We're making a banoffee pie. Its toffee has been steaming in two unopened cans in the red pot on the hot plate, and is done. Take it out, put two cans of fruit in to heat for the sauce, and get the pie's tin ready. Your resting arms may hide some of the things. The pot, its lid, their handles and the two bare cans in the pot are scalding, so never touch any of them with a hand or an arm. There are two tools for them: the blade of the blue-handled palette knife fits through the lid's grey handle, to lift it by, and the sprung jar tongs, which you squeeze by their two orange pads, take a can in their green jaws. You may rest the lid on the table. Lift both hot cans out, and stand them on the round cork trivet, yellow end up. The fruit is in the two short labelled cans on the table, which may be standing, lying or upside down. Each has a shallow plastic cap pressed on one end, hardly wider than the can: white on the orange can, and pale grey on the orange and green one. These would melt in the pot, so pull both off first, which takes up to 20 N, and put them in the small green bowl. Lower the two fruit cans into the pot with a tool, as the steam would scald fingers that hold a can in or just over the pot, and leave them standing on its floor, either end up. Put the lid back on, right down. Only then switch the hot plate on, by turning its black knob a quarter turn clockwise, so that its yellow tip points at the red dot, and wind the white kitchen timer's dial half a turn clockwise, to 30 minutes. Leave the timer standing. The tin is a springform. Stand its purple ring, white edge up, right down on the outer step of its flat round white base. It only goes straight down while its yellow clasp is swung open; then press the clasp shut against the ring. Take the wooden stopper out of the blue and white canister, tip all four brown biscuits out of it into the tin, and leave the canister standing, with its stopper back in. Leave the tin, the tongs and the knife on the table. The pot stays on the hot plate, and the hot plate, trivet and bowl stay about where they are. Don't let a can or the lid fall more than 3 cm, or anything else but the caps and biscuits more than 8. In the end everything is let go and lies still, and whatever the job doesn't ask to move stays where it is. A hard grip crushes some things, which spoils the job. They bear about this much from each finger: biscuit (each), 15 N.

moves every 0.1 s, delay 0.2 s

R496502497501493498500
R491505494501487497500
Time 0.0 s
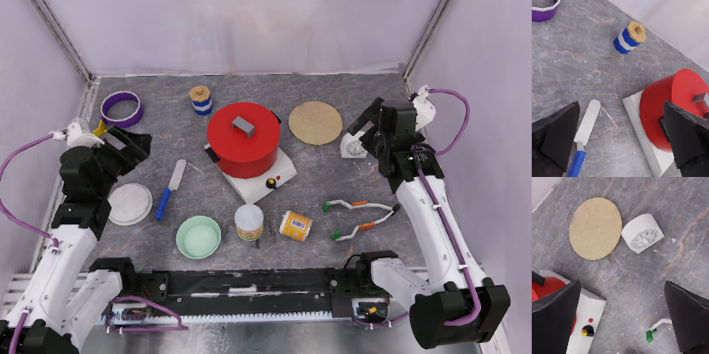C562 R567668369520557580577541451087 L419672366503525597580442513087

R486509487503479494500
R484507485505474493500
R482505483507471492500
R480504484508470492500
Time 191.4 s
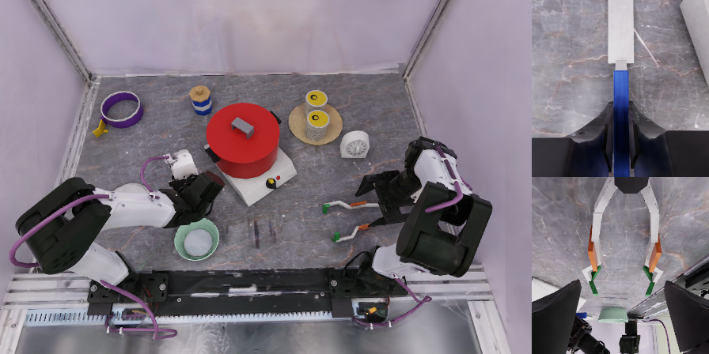C562 R571709335480598496521500402087 L446718358472556578594497535014

L495506494496501503490
L497505495496501502490
L498505495496501501490
L499505496497501501490
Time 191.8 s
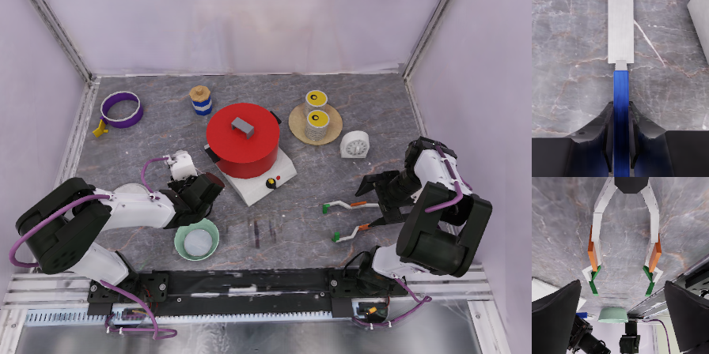C562 R571709335480598496521500402087 L445718358470555578593500536014

L499504496497501500490
L499504496497501500490
L499504496497501500490
L500504497
L500504498
L500504498
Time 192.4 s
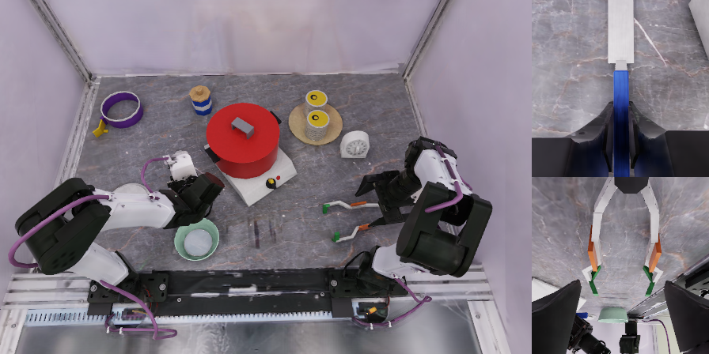C562 R571709335480598496521500402087 L444718358470555578593500536014

L500504498
L501504497
L501503498
L501503498
L500503498
L501503498
L501503498
L501503498
L500502499
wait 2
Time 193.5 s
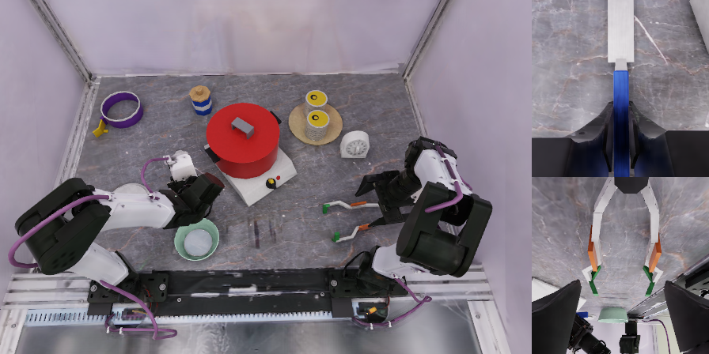C562 R571709335480598496521500402087 L444719357470556577593501535014

hold
hold
hold
L500499501501500500532
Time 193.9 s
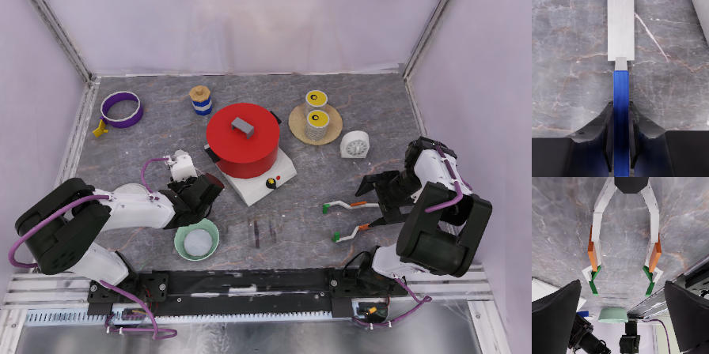C562 R571709335480598496521500402087 L444719357471557577594501535014

L501499501501500500532
L501497503502499500529
L505489510507498498500
L504489511506498498500
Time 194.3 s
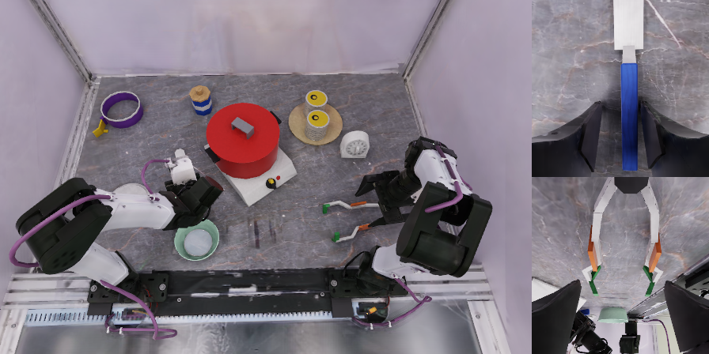C562 R571709335480598496521500402087 L443722354471560574594505533043

L504490510506498498500
L505490510506498498500
L506490510506499498500
L505490510506499498500
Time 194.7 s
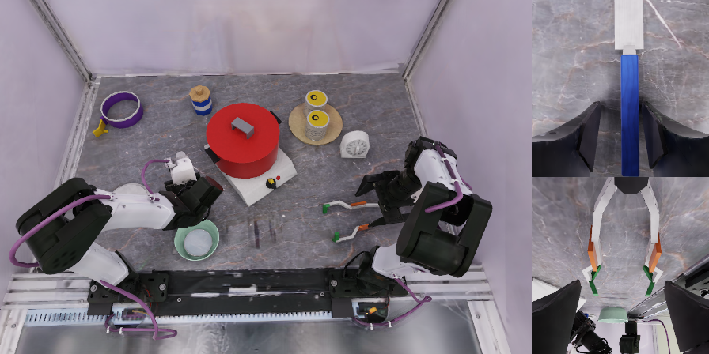C562 R571709335480598496521500402087 L443722354470560574594505534044

L504490510506498498500
L504490509505498498500
L503491508505499498500
L502492507504499499500
L500494504503499500500
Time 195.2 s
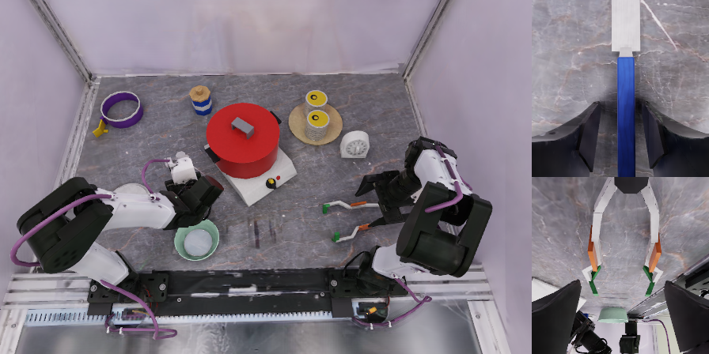C562 R571709335480598496521500402087 L444722355471560575594503534044

L499495502
L499496502
L498497501
hold
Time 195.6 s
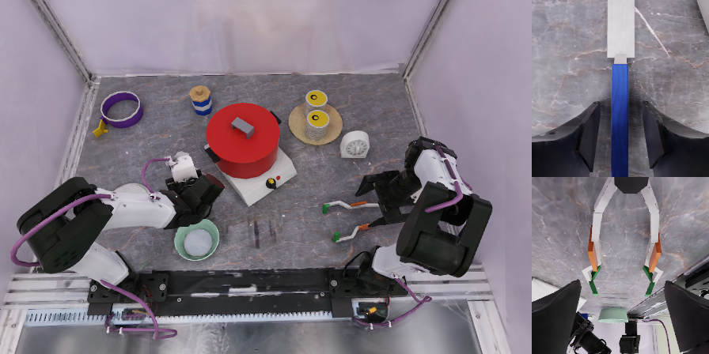C562 R571709335480598496521500402087 L445720356471558576594501534044

hold
hold
R498499502503495499460 L497492494499500502500
R496498504506491498460 L495486490497500503500
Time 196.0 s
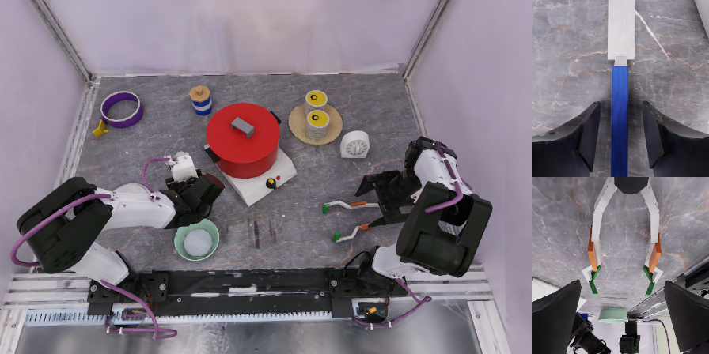C562 R571709335480598496521500402087 L445720357471557577594501535044

R492496507511485496460 L497471487498499503500
R489495509515480494485 L500460486
R487493511518477493489 L502470488499500501500
R488493513519476492500 L499486491498500501500
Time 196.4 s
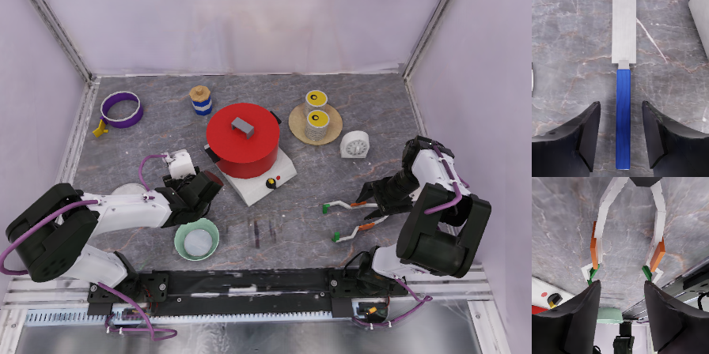C562 R569709335481598498528503404041 L445713356471557577594501535044

R488494515519476492500 L494504491497499502500
R488495516520476492500 L495510492496499503500
R488495517520477492500 L496509494497499502500
R487495518521477491500 L497509494497499501500
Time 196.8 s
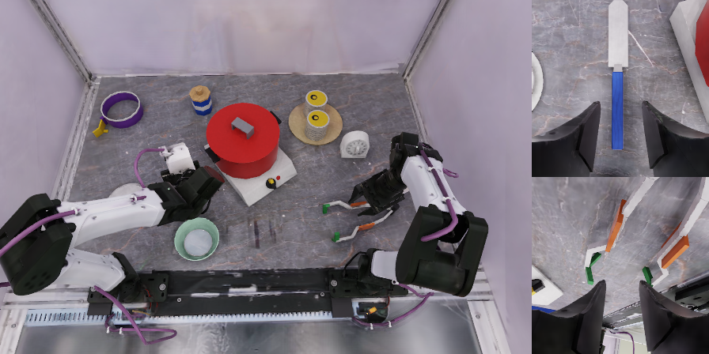C562 R564707337485598508549515414034 L446706355472555578594500534044

R487495520521477491500 L498508495
R486495522521477491500 L498508495
R486494523521477491500 L498508495
R485494524522477492500 L499507496
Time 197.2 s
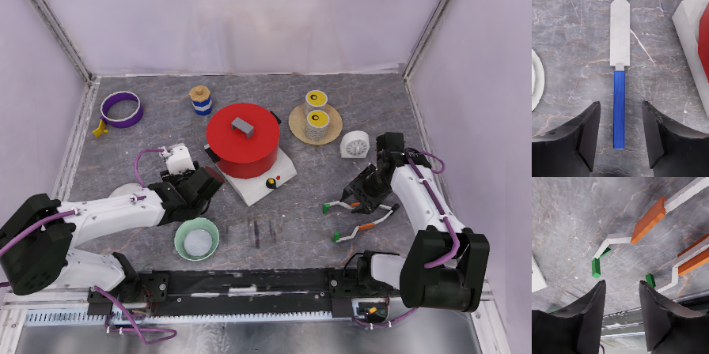C562 R558706339486597520568524431034 L446706355471556578594500535044

R483494524523477492500 L499506497
R482493525523477492500 L499504497
R480493526524477492500 L499503498
R479492527524477492500 L500502498
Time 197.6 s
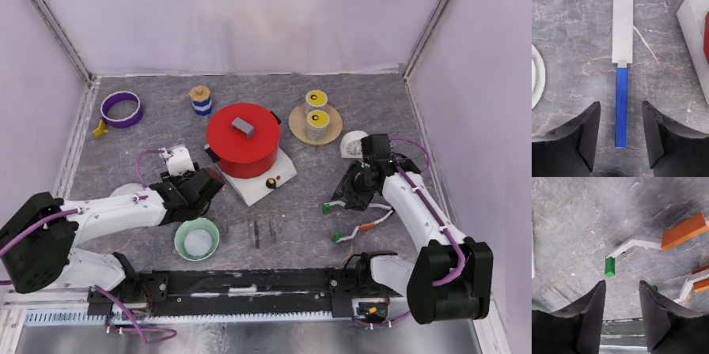C562 R552706341486594531583529452034 L445707354470557577593501536044

R478492527525477493500 L500502498
R476491527525477493500 L500502498
R475491528526477493500 L499502499
R473490528526477494500
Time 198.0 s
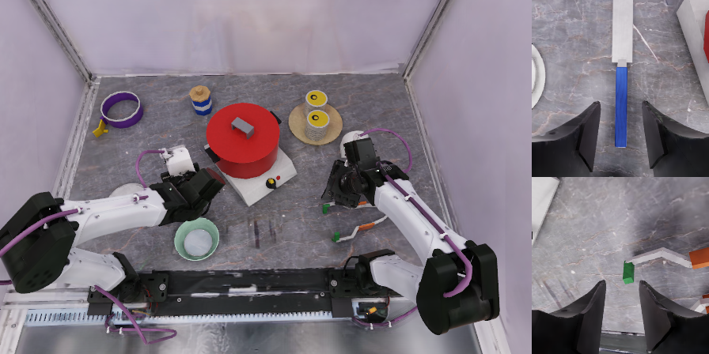C562 R546707344482589541593529478034 L445707354470557577593501535044

R471490527527477494500
R469489527527478495500
R466489526527478495500
R464488526527478496500
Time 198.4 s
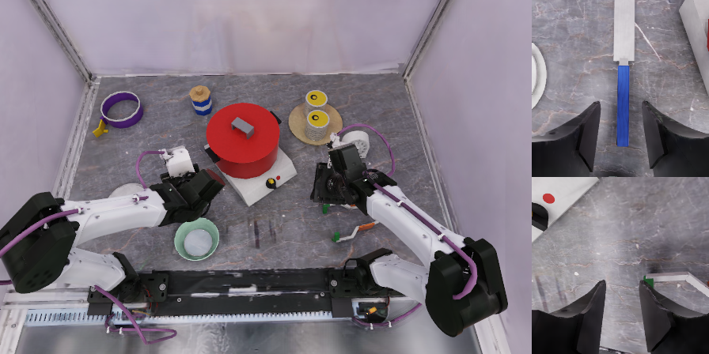C562 R538708346476583549597525505034 L445708354470557576594502535044

R463490526527478496500
R462492524527478496500
R460493522526478497500
R457492520526478498500
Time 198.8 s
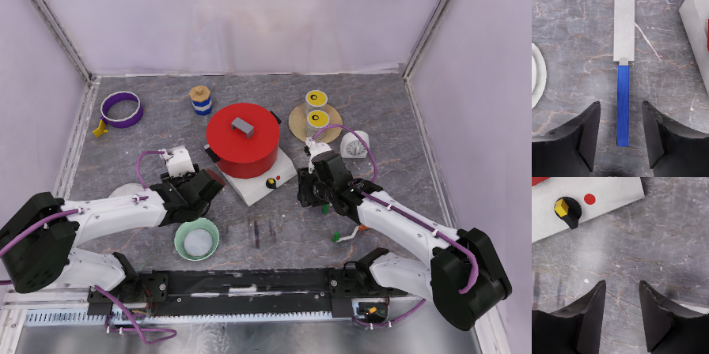C562 R528710348467576556593517532034 L445708354470557576594502535044

R461492518523481499500
R465493514520484500500
R476489514516490501500
R484486514513495503500
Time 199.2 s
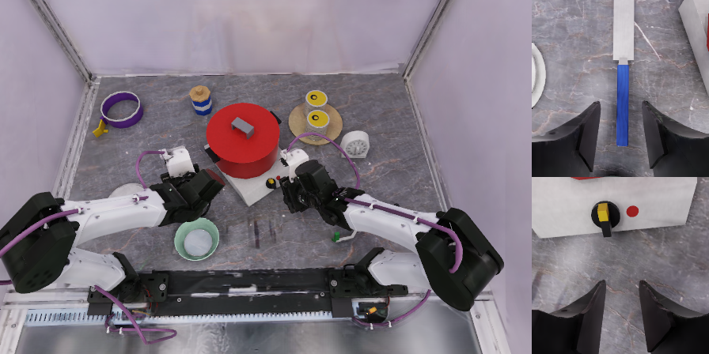C562 R518714348458571557584507554034 L445708354470557576594502535044

R490484515511498504500
R492485514509500504500
R493486512508500504500
R494487511508500504500
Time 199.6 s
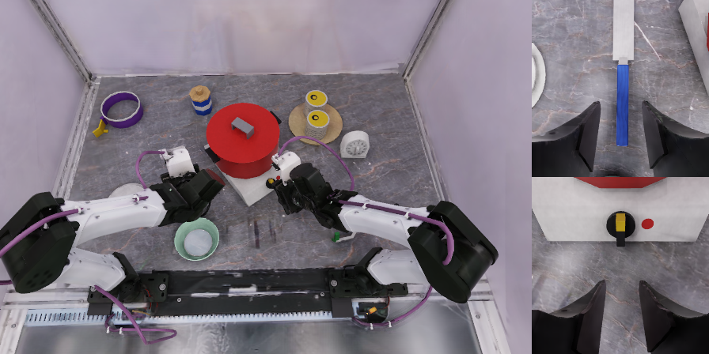C562 R515714349455568558580503559034 L445708354470557576594502535044

R494488510507500503500
R495490508506500503500
R496493505504500502500
R497495502
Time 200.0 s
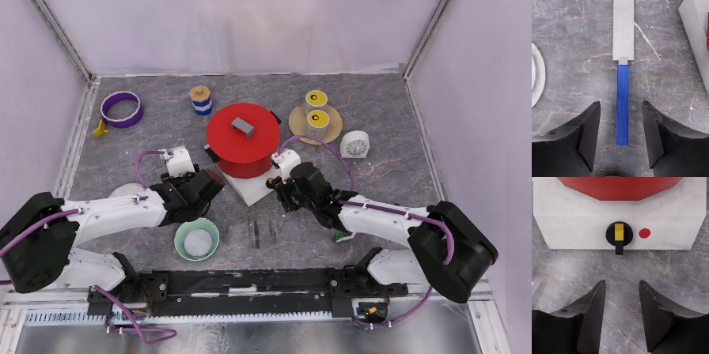C562 R514712351454564561580501559034 L445708354470557576594501535044

R499498500
hold
hold
hold
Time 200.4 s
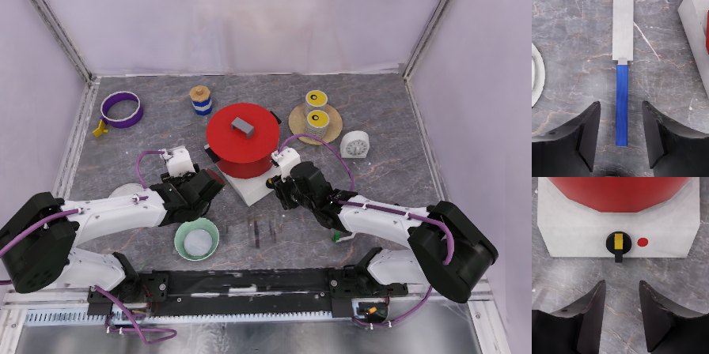C562 R513711352453562563580501559034 L445708354471557576594501535044

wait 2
R495499503501499500500
R490499506502498500500
R485504512
R484507517
R484506520
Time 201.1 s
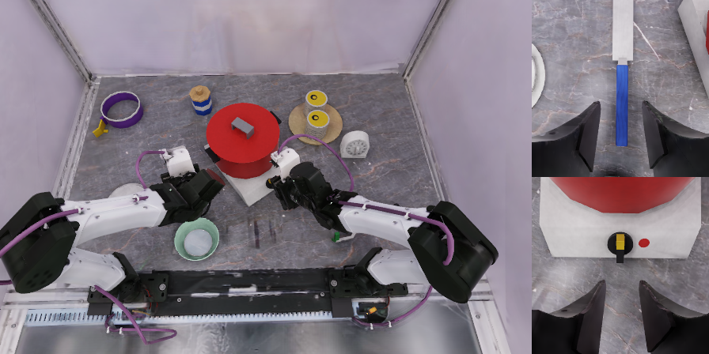C562 R513711352452561563580501560034 L445708354471557576594501535044

R483499521503500502500
R483494521504500503500
R485495520504500503500
R487497517503500503500
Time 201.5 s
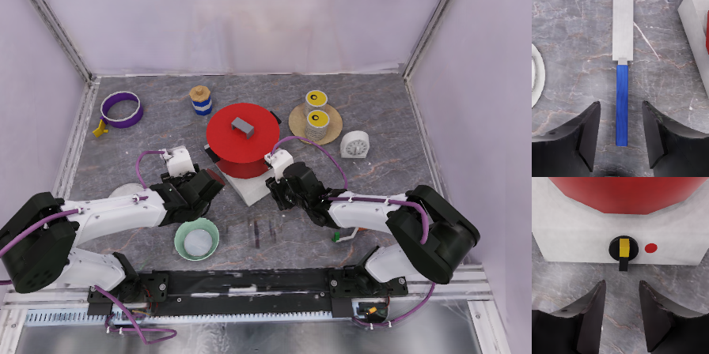C562 R510716354453564561579499561034 L445708354471557576594501535044

R489499516
R489499515502501502500
R489498515
R490496514
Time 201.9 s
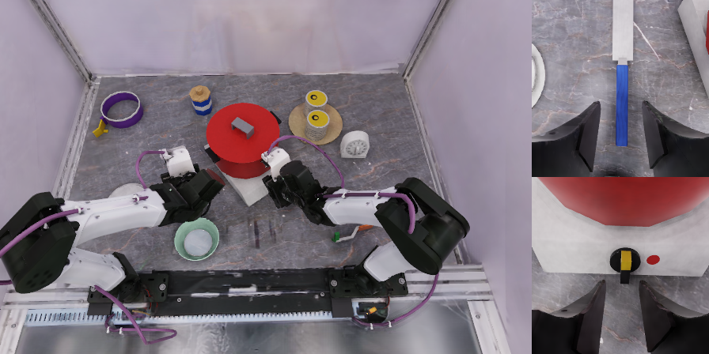C562 R508718356453563561579499561034 L445708354471557576594501535044

R492494513
R493494511
R493494510
R493494510
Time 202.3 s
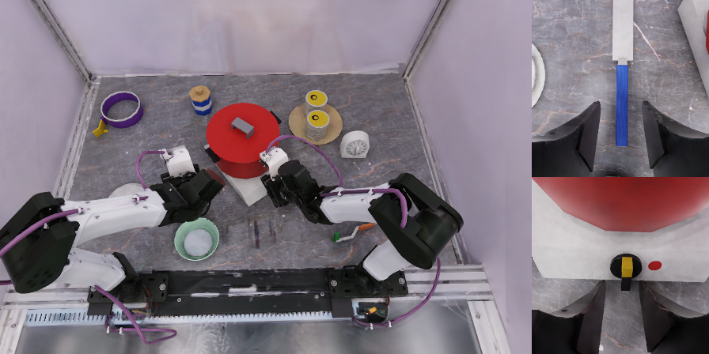C562 R507719357453563562579499561034 L445708354471557576594501535044

R494495510
R494495509
R497497505
R500499502
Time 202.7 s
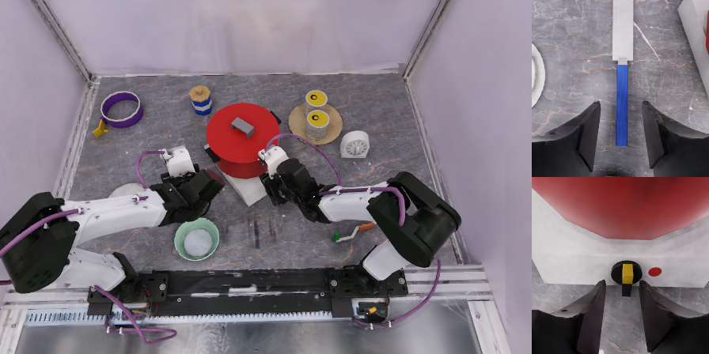C562 R506718358452562562579500561034 L445708354471557576594501535044

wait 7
R502503500498500500500
R503506500
R504509501
R502510499497500500500
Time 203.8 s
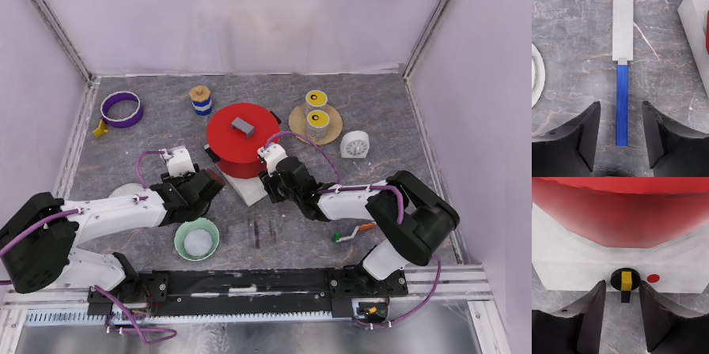C562 R506717360452561563580500561034 L445708354471557576594501535044

R500507498
R500507498
R500507498
R500507498
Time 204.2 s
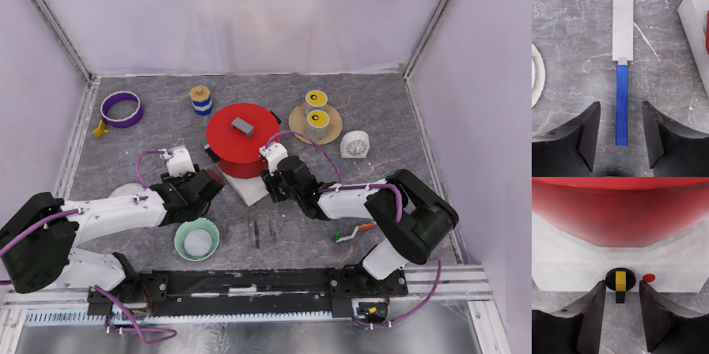C562 R507718360453561563580500560034 L445708354471557576594501535044

R500507498
R500507498
R500507498
R500507498
R500507498
R500507498
R500507498
R500507498
R500507498
R500507498498499500466
R500507498498499500466
R501508499498500500473
R501508498498500499492
R501508499498500499492
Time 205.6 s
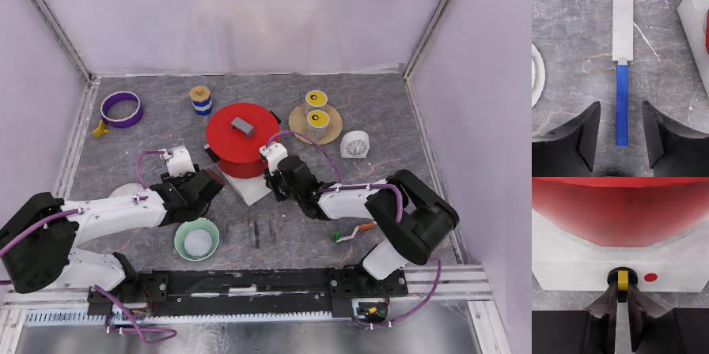C562 R506717360452561563580501560009 L445708354471557576594501535044

R501508499498500499492
R501508498
R501508498
R501508498
R501508499
R501508499
R501508499
R501508498
R501508499
R501508498
R501508499
R501508498
R501508499
R501508498
R501508499496504503492
R502508499493508506492
R502508499490514511492
R503508499488518515492
R503508499486520517492
R503508499485522518492
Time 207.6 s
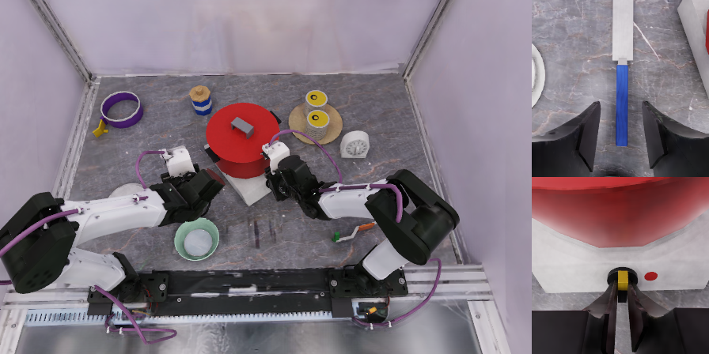C562 R506717360453561563583508555009 L445708354471557576594501535044

R504508499485522518492
R504508500485523518492
R504508500485523518492
R504508500486523518492
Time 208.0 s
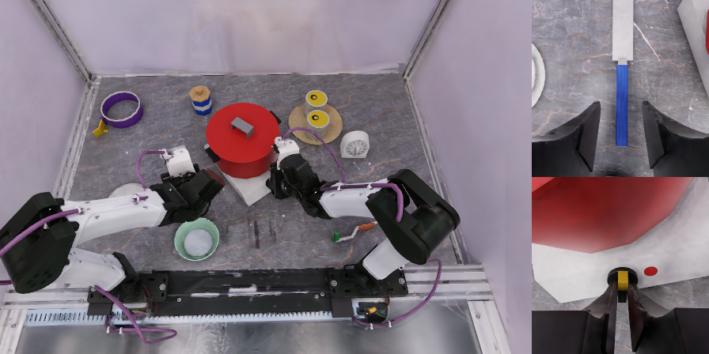C562 R506718360455562564589526537009 L445708354471557576594501535044

R505508500486524517492
R505508500486524517492
R506508500486524518492
R506508500486524518492
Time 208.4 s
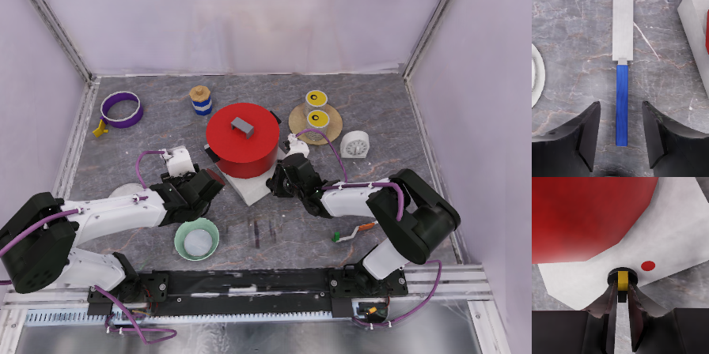C562 R507718360458563565589544514009 L445708354471557576594501535044

R506508500486525518492
R506508500486525517492
R507509500486525517492
R507508499486525517492
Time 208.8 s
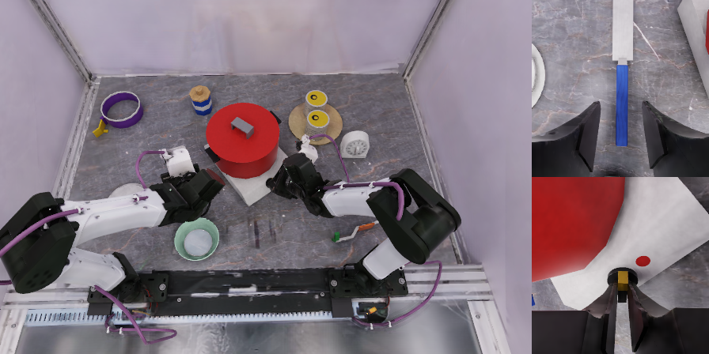C562 R507718360461565565581558491009 L445708354471557577594501535044

R507509499486525517492
R507509499486525516492
R508509499486525516492
R508509499486525516492
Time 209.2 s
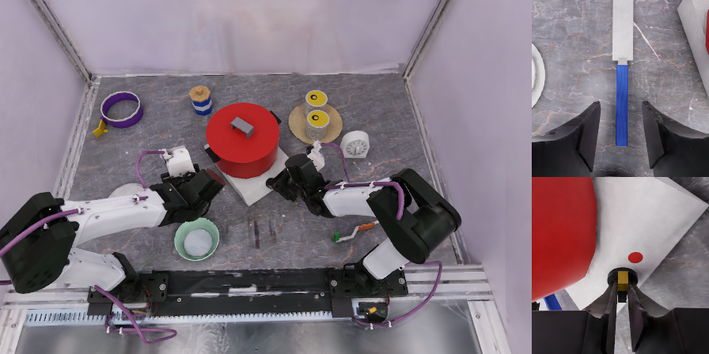C562 R507718360463567564566567468009 L445708354471557577594501535044

R508509499488522513492
R508509499489519511492
R508509499492514506492
R508509499495510503492
